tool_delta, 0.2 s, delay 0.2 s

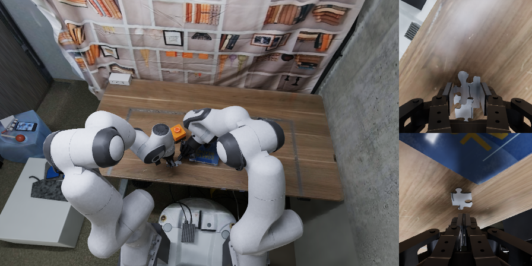R -91 1169 582, -60 71 -37, 51 -2 -86, 1. L -150 1170 555, 2 100 1, -51 0 86, 31. Camera 1219, 1 84 54, 100 -1 0

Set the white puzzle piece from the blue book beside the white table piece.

R502494506502500499499 L502500500500502501499
